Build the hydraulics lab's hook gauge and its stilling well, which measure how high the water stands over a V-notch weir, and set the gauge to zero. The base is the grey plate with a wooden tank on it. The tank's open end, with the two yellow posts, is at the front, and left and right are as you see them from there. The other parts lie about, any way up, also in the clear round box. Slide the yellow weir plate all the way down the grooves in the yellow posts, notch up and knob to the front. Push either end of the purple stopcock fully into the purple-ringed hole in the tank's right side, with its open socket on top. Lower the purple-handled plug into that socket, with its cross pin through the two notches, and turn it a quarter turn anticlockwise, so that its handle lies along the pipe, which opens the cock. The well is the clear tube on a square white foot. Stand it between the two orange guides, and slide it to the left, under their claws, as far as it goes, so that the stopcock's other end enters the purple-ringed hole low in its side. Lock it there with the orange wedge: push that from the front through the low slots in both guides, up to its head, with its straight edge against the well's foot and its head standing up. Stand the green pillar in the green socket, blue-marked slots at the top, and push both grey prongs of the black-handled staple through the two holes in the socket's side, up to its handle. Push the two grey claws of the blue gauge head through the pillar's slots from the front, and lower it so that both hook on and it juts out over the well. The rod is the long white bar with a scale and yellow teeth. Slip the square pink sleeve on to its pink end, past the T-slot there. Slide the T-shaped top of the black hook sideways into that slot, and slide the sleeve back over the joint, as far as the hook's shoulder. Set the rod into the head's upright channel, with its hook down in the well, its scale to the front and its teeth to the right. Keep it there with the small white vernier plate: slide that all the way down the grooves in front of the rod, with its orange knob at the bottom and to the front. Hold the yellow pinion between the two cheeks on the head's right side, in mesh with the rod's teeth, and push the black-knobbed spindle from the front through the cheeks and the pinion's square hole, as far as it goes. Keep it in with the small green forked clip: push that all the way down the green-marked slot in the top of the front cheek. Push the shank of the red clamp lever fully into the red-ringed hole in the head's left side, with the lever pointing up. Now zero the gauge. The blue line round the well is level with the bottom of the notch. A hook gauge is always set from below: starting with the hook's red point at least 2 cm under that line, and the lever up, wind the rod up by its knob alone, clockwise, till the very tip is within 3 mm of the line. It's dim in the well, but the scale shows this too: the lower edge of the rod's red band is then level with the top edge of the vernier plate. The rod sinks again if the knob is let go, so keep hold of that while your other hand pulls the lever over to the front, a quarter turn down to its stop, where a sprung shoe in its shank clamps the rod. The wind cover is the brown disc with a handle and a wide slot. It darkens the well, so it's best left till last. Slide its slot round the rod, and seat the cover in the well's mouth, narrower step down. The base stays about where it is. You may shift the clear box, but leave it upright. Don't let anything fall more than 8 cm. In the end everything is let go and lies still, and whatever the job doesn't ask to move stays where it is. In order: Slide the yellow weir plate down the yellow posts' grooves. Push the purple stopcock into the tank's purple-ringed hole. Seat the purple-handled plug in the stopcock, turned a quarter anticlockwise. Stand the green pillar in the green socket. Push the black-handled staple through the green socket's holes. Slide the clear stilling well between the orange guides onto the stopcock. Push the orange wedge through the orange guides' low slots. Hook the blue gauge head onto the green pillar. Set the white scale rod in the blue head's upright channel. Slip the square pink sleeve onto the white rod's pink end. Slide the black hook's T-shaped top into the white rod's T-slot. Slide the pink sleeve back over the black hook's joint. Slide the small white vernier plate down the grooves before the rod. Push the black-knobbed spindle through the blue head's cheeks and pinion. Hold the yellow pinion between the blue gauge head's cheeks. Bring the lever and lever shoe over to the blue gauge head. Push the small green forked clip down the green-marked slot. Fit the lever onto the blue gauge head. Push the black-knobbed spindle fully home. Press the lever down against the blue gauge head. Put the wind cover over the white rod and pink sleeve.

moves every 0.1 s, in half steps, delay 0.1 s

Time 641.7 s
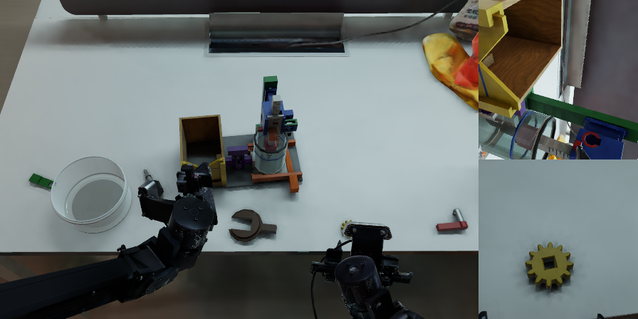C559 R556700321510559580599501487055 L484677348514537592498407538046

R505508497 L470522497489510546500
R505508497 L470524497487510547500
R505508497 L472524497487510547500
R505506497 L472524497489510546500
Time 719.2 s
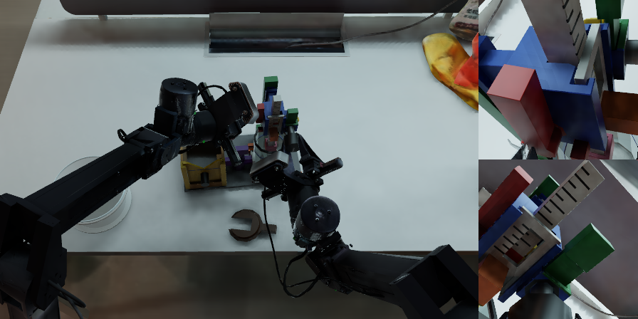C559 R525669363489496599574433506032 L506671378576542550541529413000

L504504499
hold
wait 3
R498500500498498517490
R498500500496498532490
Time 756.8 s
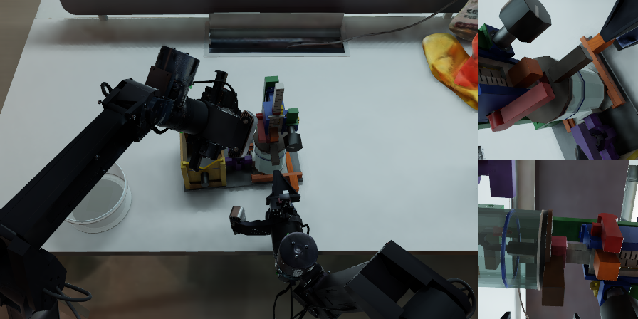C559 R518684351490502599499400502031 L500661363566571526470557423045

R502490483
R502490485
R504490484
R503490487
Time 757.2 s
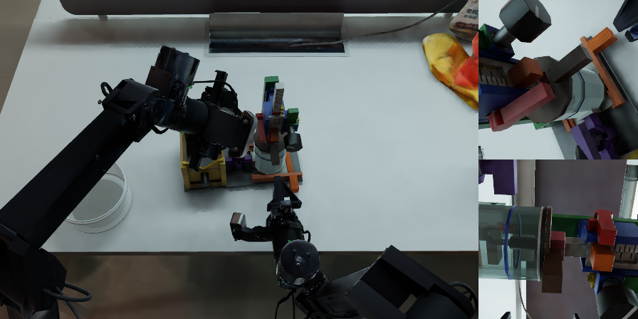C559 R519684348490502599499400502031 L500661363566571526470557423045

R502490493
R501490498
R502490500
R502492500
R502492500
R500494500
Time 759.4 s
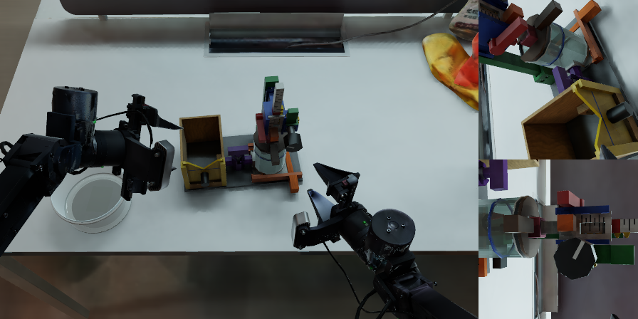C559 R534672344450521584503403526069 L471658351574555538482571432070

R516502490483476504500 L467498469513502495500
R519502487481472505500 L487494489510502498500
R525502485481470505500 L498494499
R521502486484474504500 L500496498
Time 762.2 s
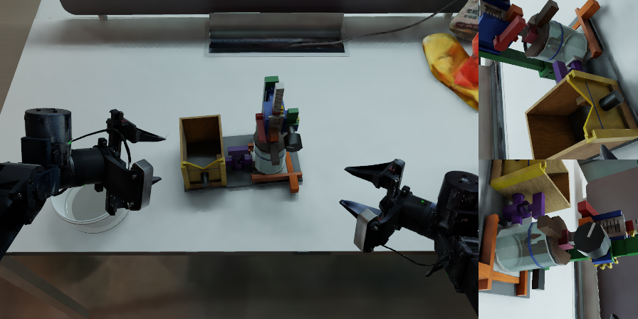C559 R547671339423531556498412547069 L465658346576550542484576437070

hold
hold
hold
hold
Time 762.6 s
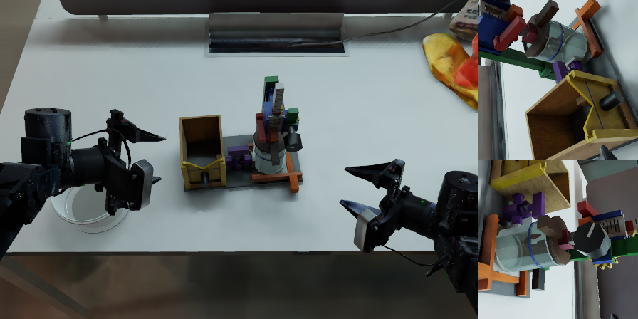C559 R547671339423531556498412547069 L465658346576550542484576437070

done
